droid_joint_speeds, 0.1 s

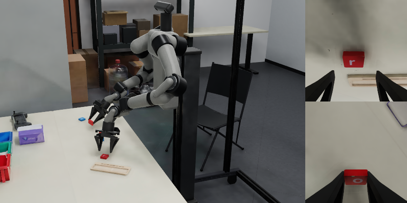R joints 30 47 -17 -139 -19 36 -11, 420 -128 56, 71 26 -65, 64 -64 44, 30. L joints -18 57 -58 -118 -74 20 -74, 424 210 41, 24 29 -92, -78 63 0, 57. Torso joints 706. Base. Camera 731 1683 830, -33 -88 -34, -94 35 0

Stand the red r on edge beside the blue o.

[0.35, -0.38, 0.13, 0.00, 0.23, -0.26, 0.36, 1.00, 0.00, 0.00, 0.00, 0.00, 0.00, 0.00, 0.00, 0.36, 0.000, 0.000, 0.000, 0.00]
